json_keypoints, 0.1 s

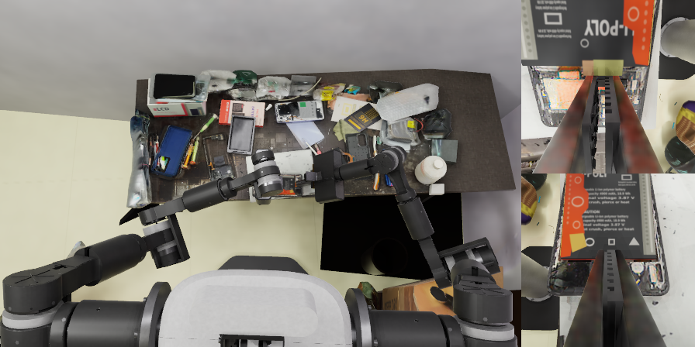R 411 -117 34, -2 71 -71, 100 4 1, 0. L 398 0 41, 2 0 -100, -100 -4 -2, 4. Camera 60 -14 1280, 29 2 -96, 3 -100 -1
{"right": {"points": [413.8, -201.7, 119.1, 401.1, -117.1, 34.4, 421.1, -116.3, 34.5]}, "left": {"points": [395.1, 0.4, 160.6, 385.9, 0.0, 40.3, 410.0, 0.8, 40.9]}}

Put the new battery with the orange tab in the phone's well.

{"right": {"points": [415.6, -201.6, 121.4, 403.1, -117.0, 36.6, 423.0, -116.3, 36.8]}, "left": {"points": [395.9, 0.2, 157.7, 388.7, 0.0, 37.5, 408.7, 0.7, 38.0]}}
